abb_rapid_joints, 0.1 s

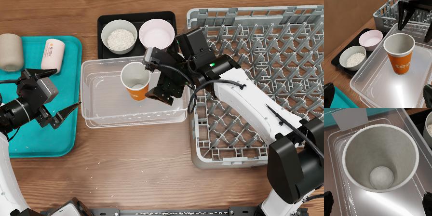R joints 30 107 81 -31 -31 -34, 372 50 153, 17 68 -72, 96 -28 -4, 91. L joints 34 76 60 -53 65 83, 309 266 250, 64 -66 -39, -77 -59 -26, 92. Camera 33 34 904, 32 0 -95, -1 -100 0
T_ROB_R: MoveAbsJ [29.8,106.6,81.1,-30.6,-31.4,-33.8], vmax, fine, tool0;
T_ROB_R: g_MoveTo 91.5;
T_ROB_L: MoveAbsJ [33.6,76.3,60.0,-53.0,64.9,83.3], vmax, fine, tool0;
T_ROB_L: g_MoveTo 91.8;

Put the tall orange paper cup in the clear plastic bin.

T_ROB_R: MoveAbsJ [26.4,95.7,78.2,-37.4,-34.9,-37.3], vmax, fine, tool0;
T_ROB_R: g_MoveTo 92.6;
T_ROB_L: g_MoveTo 92.6;
